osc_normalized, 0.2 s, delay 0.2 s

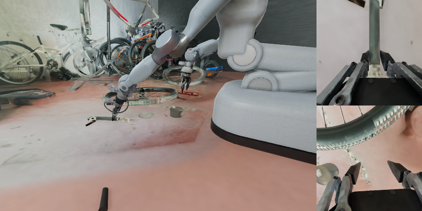R 352 -259 137, 11 0 -99, -20 -98 -3, 69. L 662 295 21, 46 3 -89, 40 -90 17, 26. Camera -68 963 457, 46 -82 -34, -87 -49 0

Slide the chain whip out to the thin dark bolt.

[0.000, 0.000, 0.000, 0.000, 0.000, 0.000, -0.37, -0.017, 0.062, -0.002, 0.005, -0.001, 0.143, 1.00]
